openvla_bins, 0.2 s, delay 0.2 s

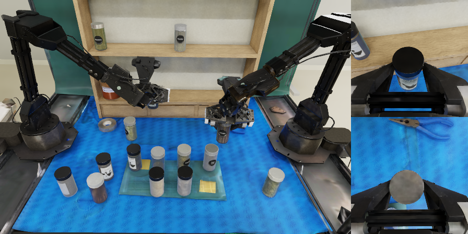R 171 35 796, 2 46 89, 100 7 -6, 44. L -87 -93 856, 12 -17 98, 99 11 -11, 41. Camera 603, 2 -81 -59

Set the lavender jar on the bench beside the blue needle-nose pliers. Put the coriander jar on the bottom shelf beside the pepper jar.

124 117 137 131 104 111 130 118 118 137 128 120 120 128
